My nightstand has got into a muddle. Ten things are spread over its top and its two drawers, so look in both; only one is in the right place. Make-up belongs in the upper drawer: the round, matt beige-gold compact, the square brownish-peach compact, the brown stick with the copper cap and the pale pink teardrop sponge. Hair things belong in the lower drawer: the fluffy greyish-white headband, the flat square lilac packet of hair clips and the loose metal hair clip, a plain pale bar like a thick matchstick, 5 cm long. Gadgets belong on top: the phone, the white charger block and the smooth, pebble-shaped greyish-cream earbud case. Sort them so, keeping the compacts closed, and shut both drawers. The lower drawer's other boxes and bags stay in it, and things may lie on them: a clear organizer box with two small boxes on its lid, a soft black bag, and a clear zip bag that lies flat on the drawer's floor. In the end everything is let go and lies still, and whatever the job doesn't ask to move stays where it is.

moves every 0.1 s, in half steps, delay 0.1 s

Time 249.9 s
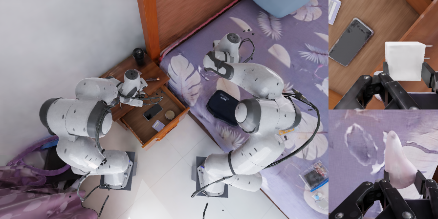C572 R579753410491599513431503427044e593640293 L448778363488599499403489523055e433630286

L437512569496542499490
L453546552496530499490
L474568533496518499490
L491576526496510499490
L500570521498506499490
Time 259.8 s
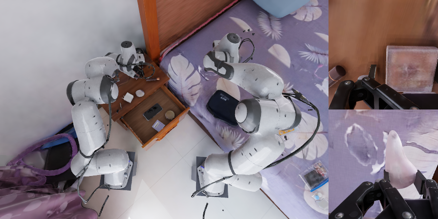C572 R579753410491599513431503427044e593640293 L449796420503600498416503554089e426666324

L500500500500500500500
hold
L500498500
hold
L495490497503500503500
L490482495504500507500
L489482493504500507500
L489484493504500505500
L491484492504498505460
L490484495504498505460
L491486492504498505460
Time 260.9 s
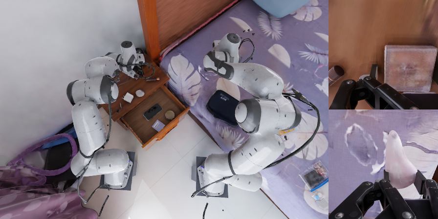C572 R579753410491599513431503427044e593640293 L448795421502600499416502554072e426665324

L496492487502500506460
L497496484501500504460
L498496486501500504460
L498496486501500504460
L498496486
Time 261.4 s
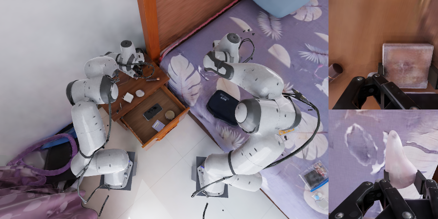C572 R579753410491599513431503427044e593640293 L448794421502600499416502554068e426665324

L498496486
L498496486
L498496486
L497496488
L495496491
L494496495
L493496498
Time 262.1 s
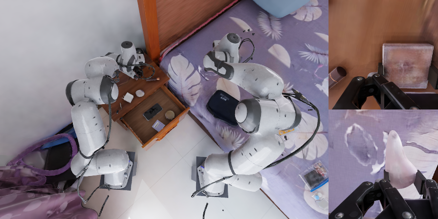C572 R579753410491599513431503427044e593640293 L449794419501600499416502555068e427664323

L494496500
L494496500
L494496500
L494496502
L494496502
L494496502
L494496502
L494496502
L494496502
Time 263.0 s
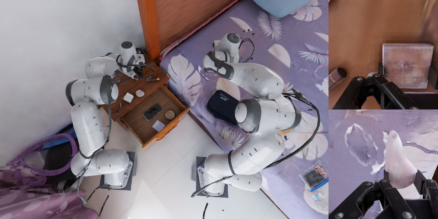C572 R579753410491599513431503427044e593640293 L448794419501600499416501554068e427663323

L496496501
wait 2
L502498501
L502498501
L501470496
L500442487
L503414468
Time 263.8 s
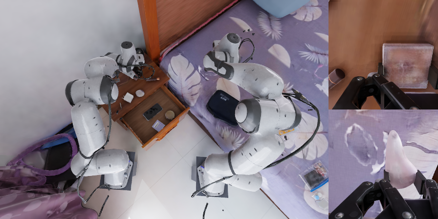C572 R579753410491599513431503427044e593640293 L447793419500600500416500554068e427660321

L506394450
L511406411
L519424380
L522448348494498495490
L523462332496498495490
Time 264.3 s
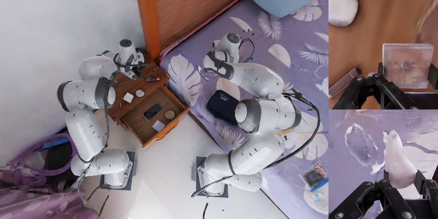C572 R579753410491599513431503427044e593640293 L448779407498600500416498554068e428648311

L524468326
L523468324
L522470327
L520472329
L519482338
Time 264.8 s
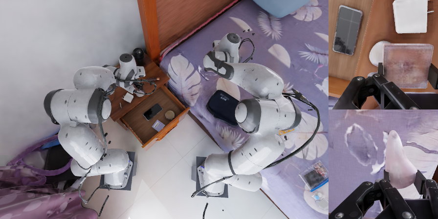C572 R579753410491599513431503427044e593640293 L452776377499600498416500554068e430634294

L517492345
L516510358
L517524366
L518544378
L521560387
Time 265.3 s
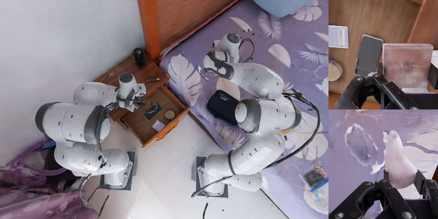C572 R579753410491599513431503427044e593640293 L454781349499600498416500554068e433628282

L522580400
L523596410
L524618420
L526636426
L523648431
